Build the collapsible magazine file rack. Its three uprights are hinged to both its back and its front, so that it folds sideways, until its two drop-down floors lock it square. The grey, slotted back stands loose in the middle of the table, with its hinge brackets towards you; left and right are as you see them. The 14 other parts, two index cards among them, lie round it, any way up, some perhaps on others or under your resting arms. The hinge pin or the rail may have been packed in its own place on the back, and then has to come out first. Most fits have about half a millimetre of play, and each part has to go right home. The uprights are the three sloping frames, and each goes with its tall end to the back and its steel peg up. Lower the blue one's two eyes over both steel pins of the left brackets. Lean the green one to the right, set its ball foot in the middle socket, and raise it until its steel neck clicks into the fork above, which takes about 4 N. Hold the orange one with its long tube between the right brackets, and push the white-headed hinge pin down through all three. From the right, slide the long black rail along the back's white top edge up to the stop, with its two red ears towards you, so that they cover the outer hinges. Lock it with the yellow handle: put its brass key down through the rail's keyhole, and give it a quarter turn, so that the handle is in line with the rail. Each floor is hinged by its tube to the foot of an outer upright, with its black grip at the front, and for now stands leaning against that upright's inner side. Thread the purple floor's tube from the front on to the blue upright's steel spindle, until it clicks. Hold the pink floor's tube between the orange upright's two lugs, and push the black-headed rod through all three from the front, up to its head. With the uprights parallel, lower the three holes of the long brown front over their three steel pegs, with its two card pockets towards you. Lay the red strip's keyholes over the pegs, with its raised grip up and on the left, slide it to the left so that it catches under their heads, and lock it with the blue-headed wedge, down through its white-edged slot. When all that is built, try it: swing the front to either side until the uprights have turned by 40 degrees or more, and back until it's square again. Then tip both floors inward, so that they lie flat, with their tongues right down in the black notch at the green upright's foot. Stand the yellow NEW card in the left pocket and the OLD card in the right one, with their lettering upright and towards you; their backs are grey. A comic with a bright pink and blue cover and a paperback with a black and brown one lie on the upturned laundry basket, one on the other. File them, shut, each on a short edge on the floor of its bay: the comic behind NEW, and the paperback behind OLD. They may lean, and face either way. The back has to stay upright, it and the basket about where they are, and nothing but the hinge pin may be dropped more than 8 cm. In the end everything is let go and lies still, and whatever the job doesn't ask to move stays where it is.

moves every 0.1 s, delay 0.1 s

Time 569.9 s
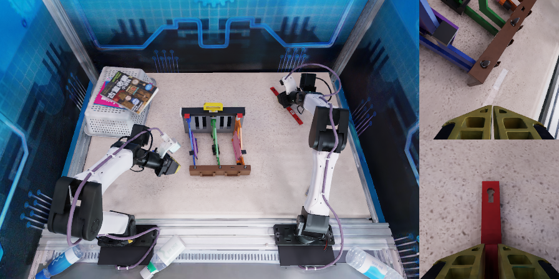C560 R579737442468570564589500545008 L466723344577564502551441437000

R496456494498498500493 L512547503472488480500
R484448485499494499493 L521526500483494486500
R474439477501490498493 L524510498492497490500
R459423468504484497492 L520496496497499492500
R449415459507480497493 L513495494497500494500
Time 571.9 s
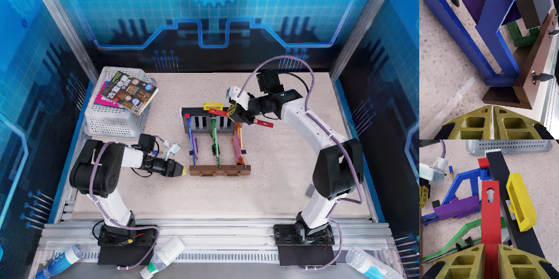C560 R509695376425564514517499599009 L472735347585552499547423458000

R471534438501488500492 L501499491497501498500
R476534442502491498492 L501499491497501498500
R478535446502494495492 L501499492497501498500
R483528458502496495492 L501499492497501498500
R488523467502497496492 L501499492497501498500
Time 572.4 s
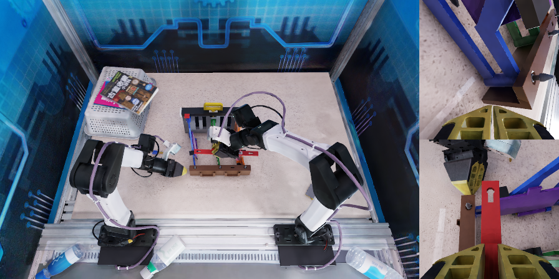C560 R498713353429571500501502600009 L472735347585552499547423458000

R497515484 L501499492497501498500
R503515492 L501499492497501498500
R505510496 L501499492497501498500
R505505496 L500500493497500499500
R504502496 L500500495
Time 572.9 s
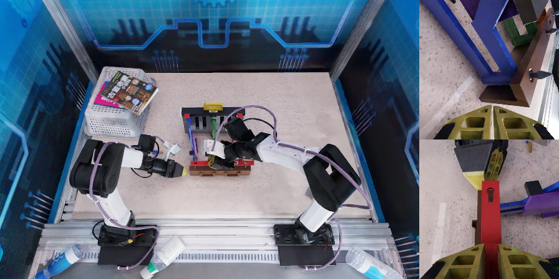C560 R496717351429571502502499600009 L472735346586551498546421459000

R505502495 L500499497
R505503494 L500499498
R506503493 L500499498
R506504493 L500499498
R506504493 L500499498
R506504493 L500499498
R506504493 L500499498
R506504493 L500498499
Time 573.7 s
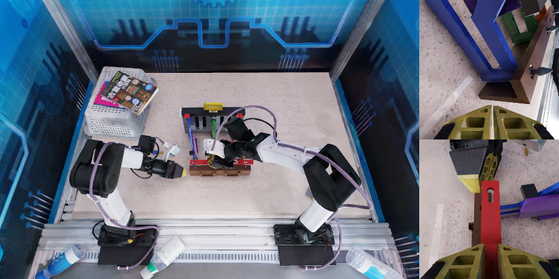C560 R496718351429571502502499600009 L472735345586551497546421459000

R505502494
R504501495
R504501495
R504501495
R504500495
R504500495
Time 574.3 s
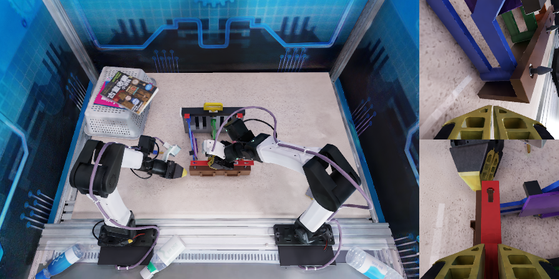C560 R497718350429571502502499600009 L472735345586551497546421460000

R504500496
R503499496
R503499496
R503498496
R503498497
R503498497
R503498497
R503498497
R502499497 L501500500
R502500497499499501492 L503500500
R501501498 L504500500
